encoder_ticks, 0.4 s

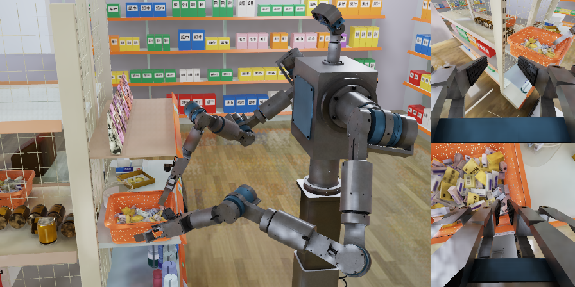R joints 143 -90 -122 -75 11 101 38, 557 -160 70, 44 -6 -90, -14 -99 0, 14. L joints -101 -57 124 -111 -41 39 8, 602 212 148, 61 -61 -50, -71 -71 0, 63. Torso joints 267. Base. Camera 522 1462 886, -10 -93 -34, -99 10 0
3677,1020,660,1189,2173,3194,2481,14,897,1398,3461,789,1583,2496,2141,63,267,0,0,2048

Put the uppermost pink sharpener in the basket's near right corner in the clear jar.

3676,1021,668,1217,2171,3189,2489,0,897,1398,3461,789,1583,2496,2141,62,267,0,0,2048
